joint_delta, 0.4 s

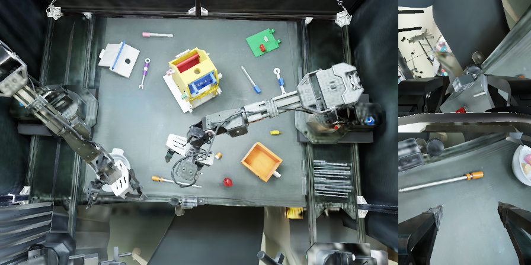R joints 14 19 0 27 40 -75, -196 51 147, -43 42 -80, 35 89 28, 62. L joints -44 -5 45 6 3 91, -289 164 131, -52 -51 -69, 57 39 -72, 42. Camera -267 -11 1064, 19 0 -98, 2 -100 1

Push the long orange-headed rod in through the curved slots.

R505504504514495492499 L460496487708711642501
